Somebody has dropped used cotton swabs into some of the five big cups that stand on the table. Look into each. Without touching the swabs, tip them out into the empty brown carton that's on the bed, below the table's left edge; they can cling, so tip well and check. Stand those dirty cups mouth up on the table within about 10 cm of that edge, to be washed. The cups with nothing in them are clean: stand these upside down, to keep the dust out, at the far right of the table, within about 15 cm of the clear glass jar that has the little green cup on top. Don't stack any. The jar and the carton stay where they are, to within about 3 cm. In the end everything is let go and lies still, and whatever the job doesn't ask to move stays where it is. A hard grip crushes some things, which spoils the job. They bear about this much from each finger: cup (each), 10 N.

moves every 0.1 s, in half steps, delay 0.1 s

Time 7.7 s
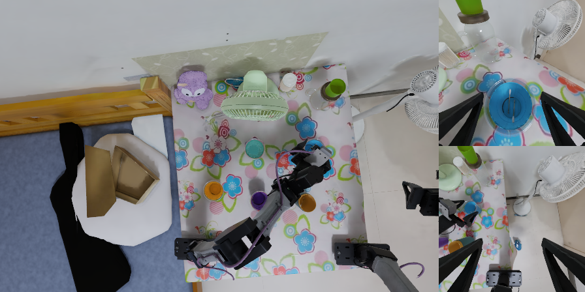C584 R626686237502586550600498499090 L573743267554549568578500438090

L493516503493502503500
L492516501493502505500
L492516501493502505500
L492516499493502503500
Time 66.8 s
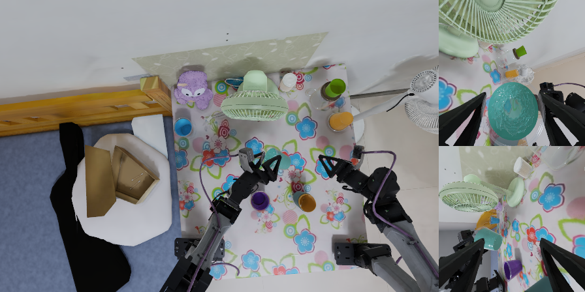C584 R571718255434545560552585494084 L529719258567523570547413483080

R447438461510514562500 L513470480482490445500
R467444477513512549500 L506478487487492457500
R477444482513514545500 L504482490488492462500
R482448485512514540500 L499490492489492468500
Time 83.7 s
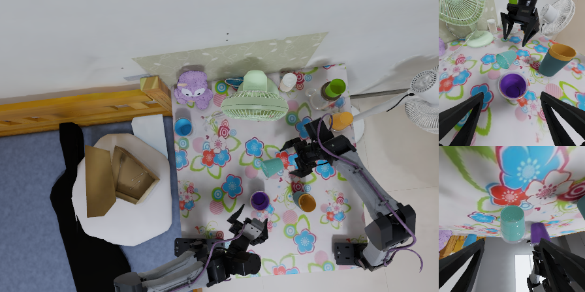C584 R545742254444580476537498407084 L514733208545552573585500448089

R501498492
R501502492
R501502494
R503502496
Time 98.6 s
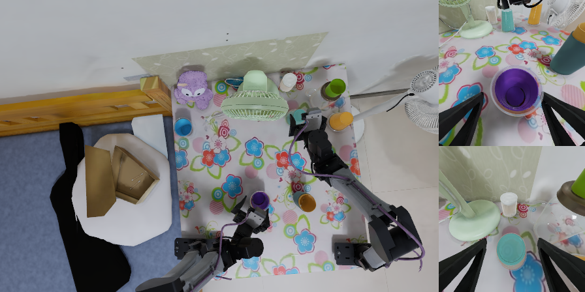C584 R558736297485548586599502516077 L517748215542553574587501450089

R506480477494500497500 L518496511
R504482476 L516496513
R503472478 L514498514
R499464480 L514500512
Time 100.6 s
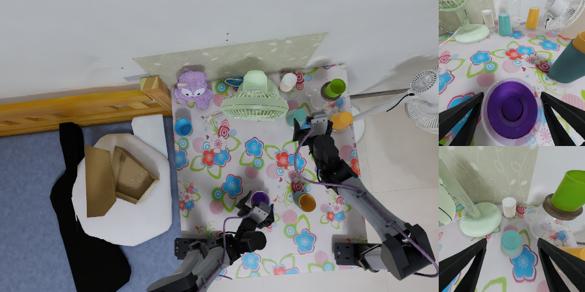C584 R559728292486550585599501516077 L521748219544551574586500449089

hold
L498500500500500500486
L498500500500500500486
L498500500500500500492
hold
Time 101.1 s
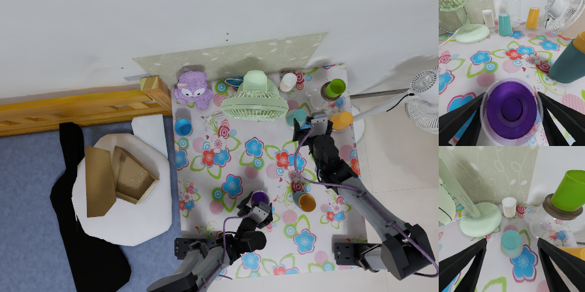C584 R559728292486550585599501516077 L521748219544551574586500449076

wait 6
L498484500
L498466500
L500442500
L500430500
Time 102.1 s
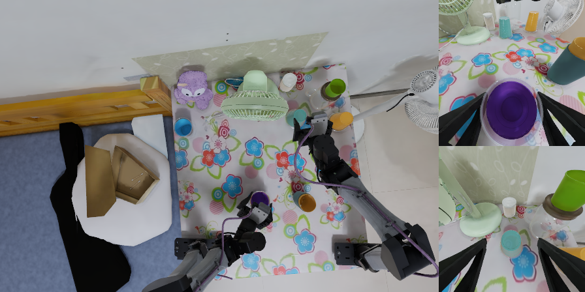C584 R559728292486550585599501516077 L521744219545549574586498449076

L494444497497500508500
L489464494494500513500
L485498494491500517500
L487512494494500515500
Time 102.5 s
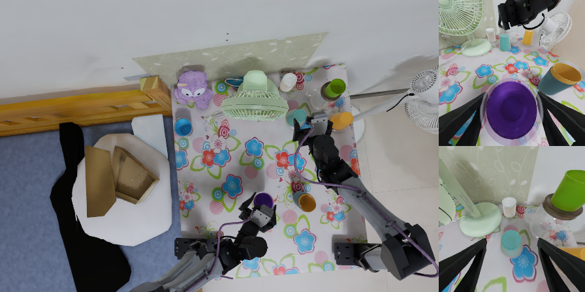C584 R559728292486550585599501516077 L522731220547547575586496449076

L489516494494500511500
L492510497497500508500
L496504497
hold
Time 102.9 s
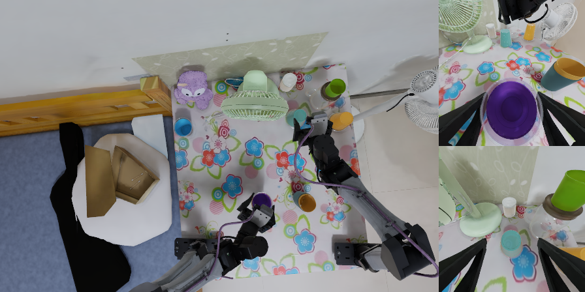C584 R559728292486550585599501516077 L521733219545550574586499449076

hold
hold
L502496500
L502496500
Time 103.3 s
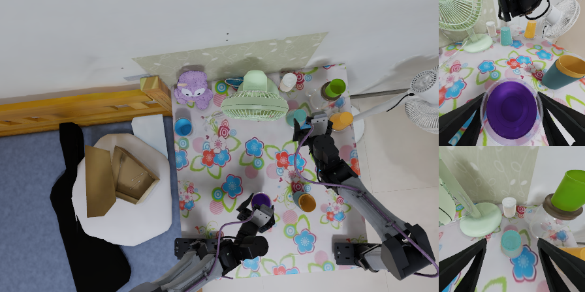C584 R559728292486550585599501516077 L521733219544552573586500449076

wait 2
R498496488498500512507 L505492509496498487500
R498492475495498521507 L507486517491496478500
R497486457492498537500 L512480526488494464500
R494468446490498547500 L521472532485494453500
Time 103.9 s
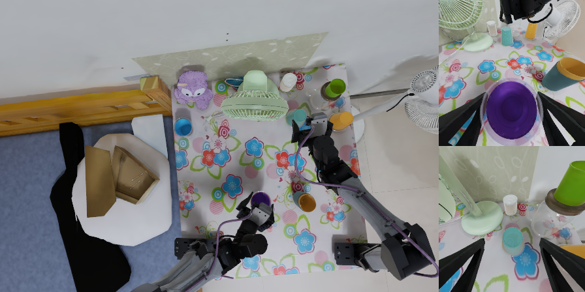C584 R559731289483552584598505517083 L520733221544552573587496450076

R491444444495498556500 L527466533482494445500
R488434447496498560500 L531466533481496442500
R490440448494498562500 L533466532481496442500
R490450446493498560500 L535466532481498440500
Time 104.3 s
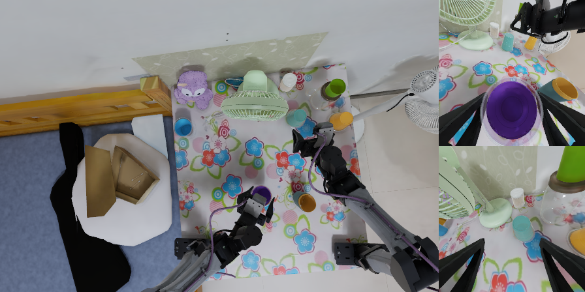C584 R558727280470552580594528516084 L521730226551547572586473457076

R490454446491498559500 L535462532481498440500
R489452444491498559500 L533460534481496438500
R490448446492498562500 L533458534483496439500
R492446446492498562500 L533458534483496439500
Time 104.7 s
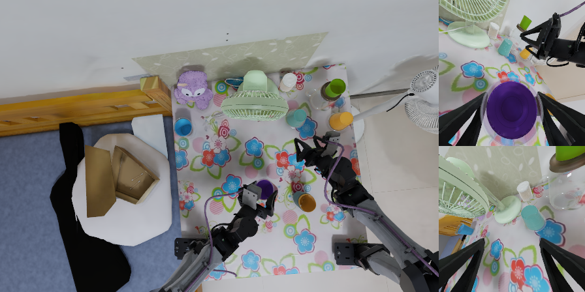C584 R558724272458548577584553513084 L524727232558541571578448466076

R492446446492498562500 L531456535483496439500
R490446446492498562500 L531454537483496439500
R490446446492498562500 L529452537486496437500
R490446446492496562500 L529452537486496437500
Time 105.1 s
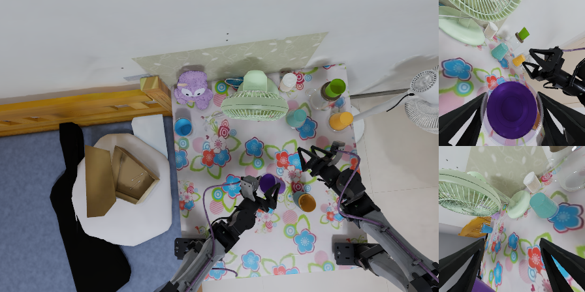C584 R558721264447541574569572509084 L527725236563533570566429475076

R490444446495496560500 L527452537485494439500
R491442444495496560500 L525448536485494439500
R491442444495496560500 L522446538486494437500
R492442446495496560500 L521452536485494439500
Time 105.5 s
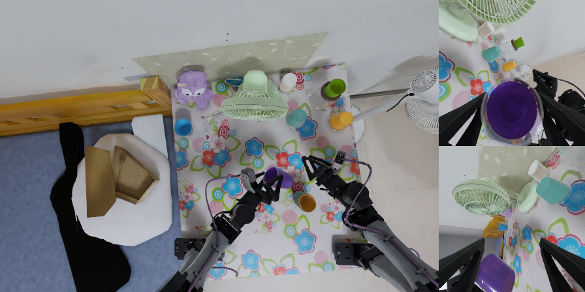C584 R558718255437529572545589502084 L531720243567521571543411486076

R490448460499496546500 L514464525489496454500
R492450464500496540500 L513466520490498458500
R493452467500498536500 L511468520494498463500
R495458465501498535500 L511472522493498465500
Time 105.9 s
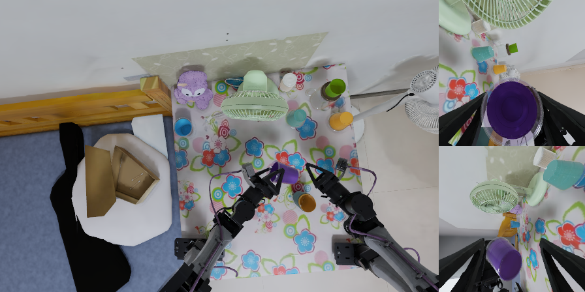C584 R558715250432520571527596499084 L533717246568513573526404493076

R497462469501498531500 L509478518495498471500
R499466480502498523500 L504482511496500477500
R501468482503500521500 L504482511497500479500
R501468480503500521500 L504486513497500479500
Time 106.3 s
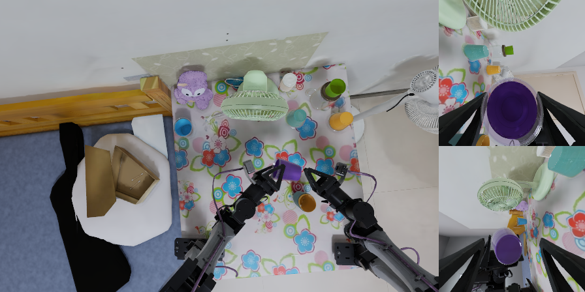C584 R557712245430512570513599496084 L535714249567507574512401498076

R500470476503500521500 L506488513497500479500
R502472476503500521500 L506490513495498479500
R503472484503500517500 L504488511497500483500
R506474491504502513500 L501490508500500488500
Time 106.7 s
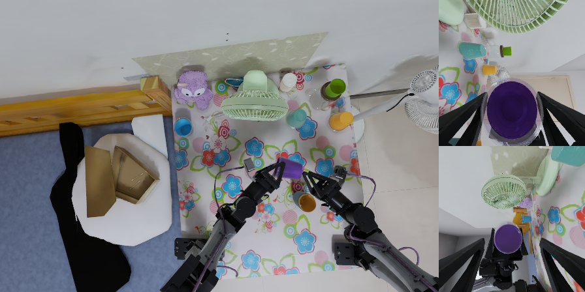C584 R556711242428508569505600494084 L536713251567504574505400501076

R505476495505502509500 L499494504501500492500
R505480495505502507500 L499498504501500494500
R505482495505502505500
R505484495506502503500
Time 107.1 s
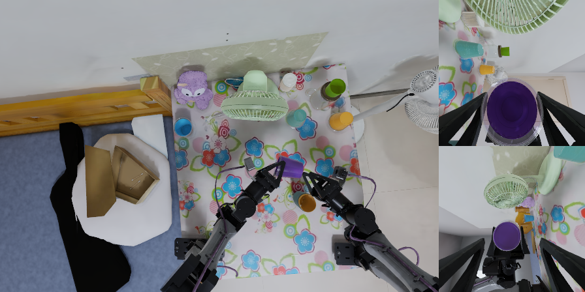C584 R556710242428505569502600494084 L536712251567502574502400501076

R503486494
R503492496
hold
hold
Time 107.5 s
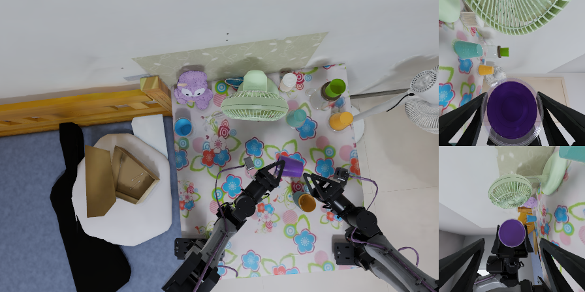C584 R557708241428503569500600496084 L536711252567501575500400501076

L500504498
L500506498
L500506498
L500506498
L500504498
L500504498
L500504498
hold
hold
L498504498
L498504498
L498504498
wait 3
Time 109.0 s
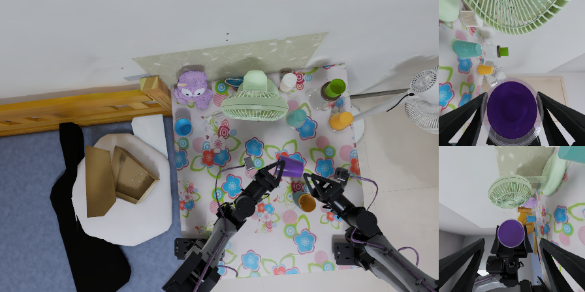C584 R557708241428503570501600497084 L536712252567501574500400501076

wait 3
R482500509
R465500519
R453500525
R453490531
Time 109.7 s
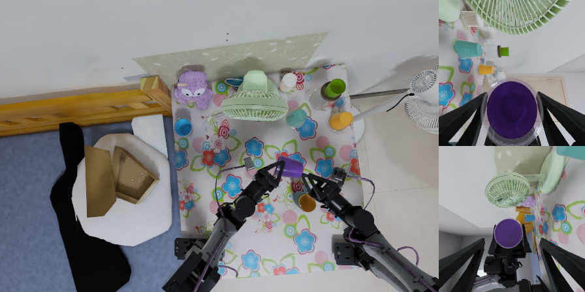C584 R554710242427505569502600494084 L536712252567501574500400501076

R463480531505504505500
R472476524507504505500
R478478523505504505500
R479480519505502505500
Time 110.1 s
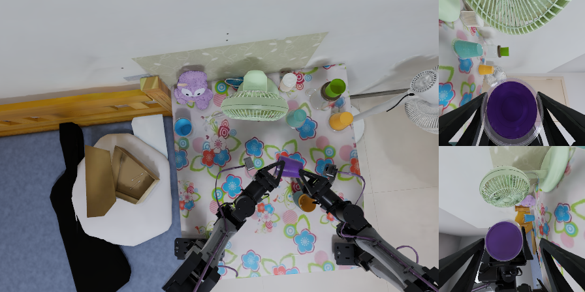C584 R549711244427506569503600494084 L536712252567501574500400501076

R478482521505502505500
R477486519503502505500
R477484519503502505500
R477482517505502505500
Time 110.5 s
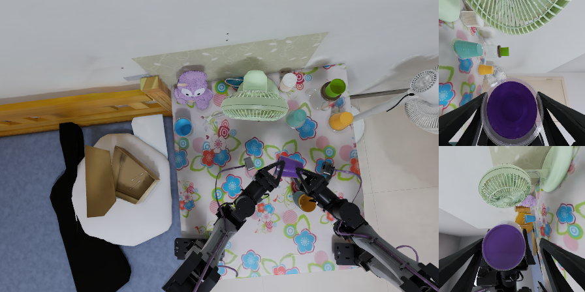C584 R547710246428506569503600494084 L536712252567501574500400501076

R483484516505502505500
R488486512
R492486511
R492484511
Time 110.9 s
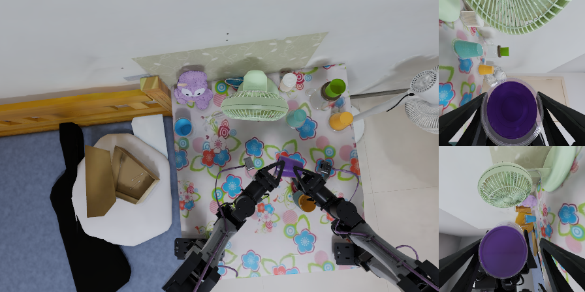C584 R545710247428505569502600495084 L536712252567501574500400501076

R493484509
R493484509
R493486507
R495492505
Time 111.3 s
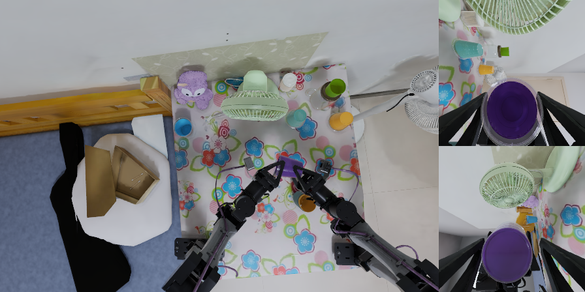C584 R544709247428504569502600496084 L536712252567501574500400501076

hold
hold
hold
hold
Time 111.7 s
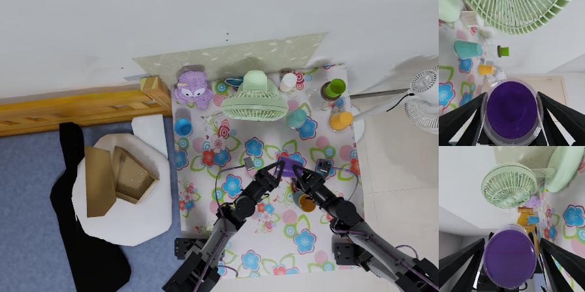C584 R544708248428503569501600497084 L536712252567501574500400501076

hold
R500500500498500500479
R500500500498500500479
R500500500498500500488
hold
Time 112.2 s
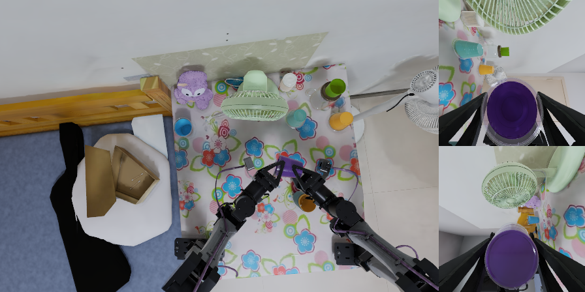C584 R544708248428502569500600497064 L536712252567501574500400501076

hold
hold
hold
hold
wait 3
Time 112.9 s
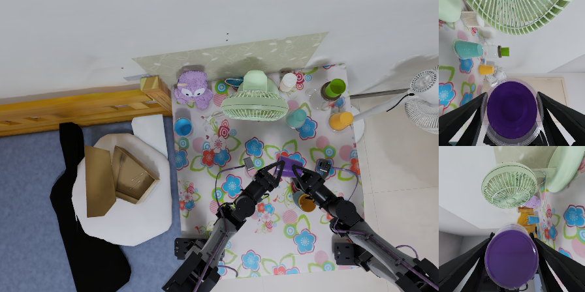C584 R543708248428503569501600497064 L536712252567501574500400501076

hold
hold
hold
hold
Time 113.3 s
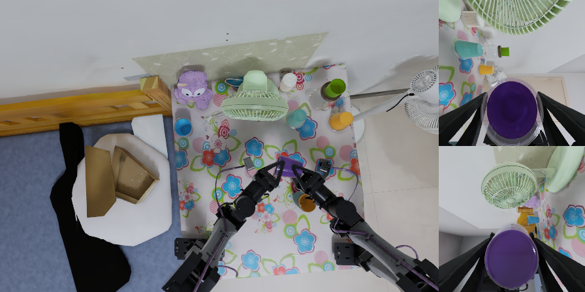C584 R543708248428503569501600496064 L536712252567501574501400501076

hold
L502498500500500500514
L502498500500500500514
L502498502500500500508
R502496498
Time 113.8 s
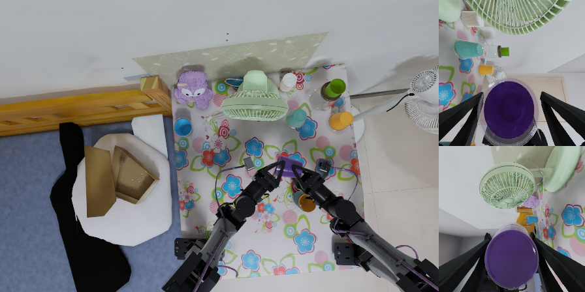C584 R543709248428504569501600495064 L536712252567501574500400501089

R502494498
R502494498
R532494505 L481500481
R561496510504500499500 L462500460
R561498510 L459502455
R554508503503492482500 L462510447505504509500
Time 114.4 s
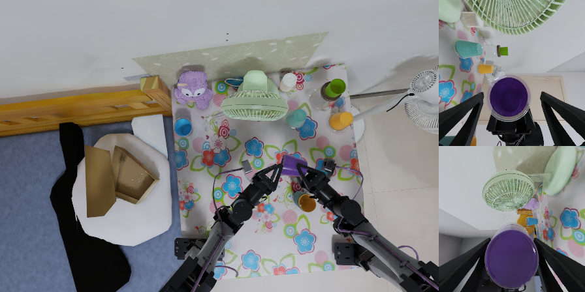C584 R549708250430504571501600496064 L533710248567500574499400500089

R543522495499484465500 L469524440509506520500
R542536489497482453500 L487538443513510532500
R544548491495482444500 L508538453518514541500
R533556493493480440500 L526538464521516546500
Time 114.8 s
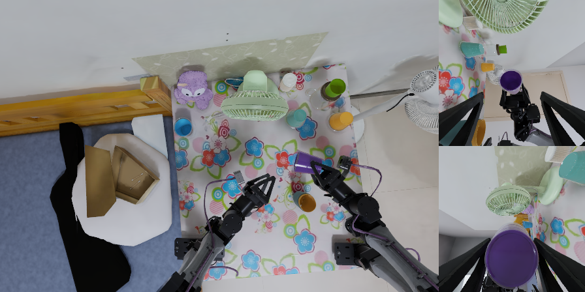C584 R559707251430510571512599498064 L528710240569499572506400493089

R533554497494480438500 L530546466522518550500
R532552503494480438500 L528544466524518550500
R532552505494480438500 L528540466525518548500
R531552511494480438500 L528536466527518549500
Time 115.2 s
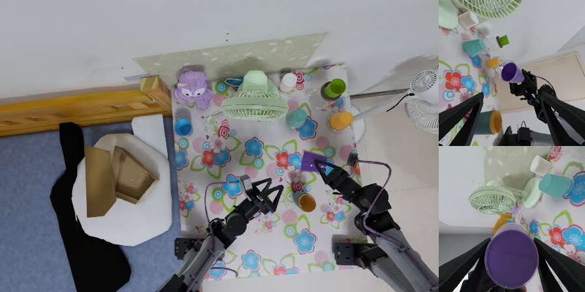C584 R565712253432530567539592498064 L532714235575506566526405480089

R530552517494480438500 L529534468527518549500
R531558523492480438500 L529530470527516549500
R532562527490482438500 L531526472529516547500
R534562530490484438500 L528524474529516547500
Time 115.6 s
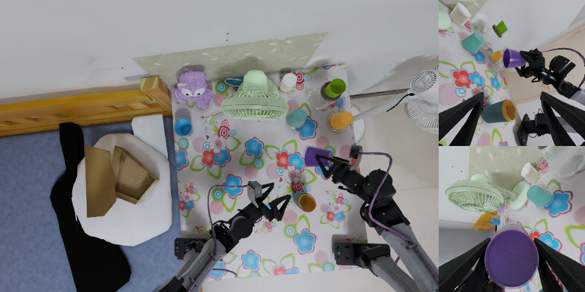C584 R568715258438548562562578501064 L537718228580515559542417464089

R535558532492484438500 L526528478529514547500
R536556538492486438500 L524528479529512547500
R538556542492486438500 L522528479531512547500
R535556550492486438500 L522528479531510547500
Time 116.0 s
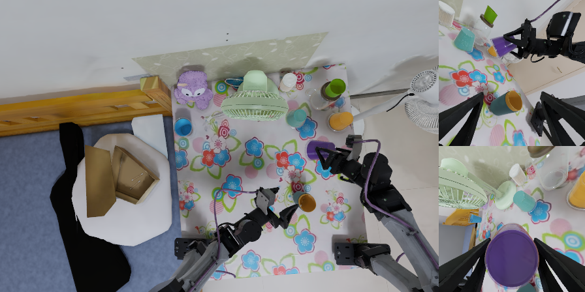C584 R572720265450564559581558505064 L542720223582524552553433448089

R534554554492486438500 L521528481531510547500
R531552560492488438500 L521530481531510549500
R528552563492488438500 L519532483531510549500
R528552567492488438500 L519540485528510551500
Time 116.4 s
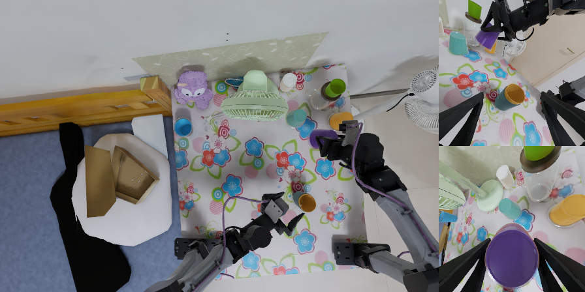C584 R575724276467575556593535509064 L546721218582531549558453433089

R524554567490486438500 L517544484528510553500
R521572548488488447500 L516544486528508551500
R520586527488492460500 L512538488525506547500
R519590507489494470500 L507536493522504540500
